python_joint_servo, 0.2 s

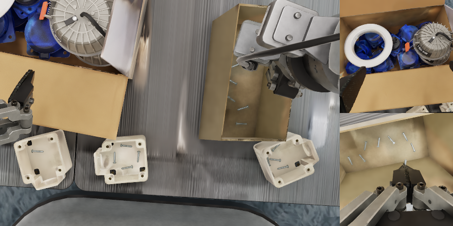R joints -6 69 -97 65 55 -30 -6, 359 -120 86, 5 4 -100, 98 -19 5, 2. L joints 96 -65 -18 -110 -24 32 -12, 311 208 250, 57 -9 -81, -14 -99 1, 100. Camera 299 39 724, -5 -5 -100, 11 -99 4
right.servo_j([-0.110, 1.204, -1.689, 1.126, 0.957, -0.516, -0.107])
right.gripper.move(0.002)
left.servo_j([1.668, -1.143, -0.308, -1.922, -0.421, 0.555, -0.210])
left.gripper.move(0.100)

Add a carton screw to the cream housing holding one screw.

right.servo_j([-0.045, 1.117, -1.667, 1.341, 0.972, -0.577, -0.013])
right.gripper.move(0.000)
